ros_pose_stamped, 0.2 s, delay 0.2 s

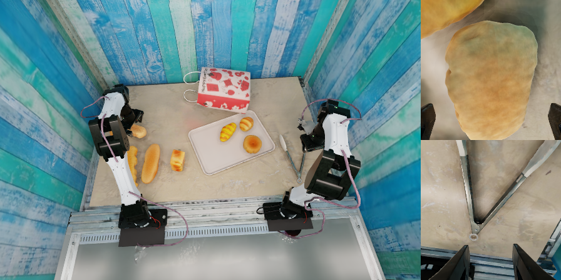R 219 -404 136, -1 0 -100, 22 -98 -1, 34. L 430 375 53, -1 0 -100, 92 -39 -1, 90. Camera -190 11 980, 49 -1 -87, -5 -100 -2
right_pose: {position: {x: 0.2187, y: -0.4042, z: 0.1363}, orientation: {x: -0.994, y: -0.109, z: 0.005, w: 0.003}}
right_gripper: {position: 0.0337}
left_pose: {position: {x: 0.4297, y: 0.3750, z: 0.0530}, orientation: {x: -0.833, y: -0.553, z: 0.007, w: 0.002}}
left_gripper: {position: 0.0900}

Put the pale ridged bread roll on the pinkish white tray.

right_pose: {position: {x: 0.2184, y: -0.4044, z: 0.1362}, orientation: {x: -0.994, y: -0.109, z: 0.006, w: 0.002}}
right_gripper: {position: 0.0338}
left_pose: {position: {x: 0.4310, y: 0.3789, z: 0.0310}, orientation: {x: -0.836, y: -0.549, z: 0.004, w: 0.000}}
left_gripper: {position: 0.0908}
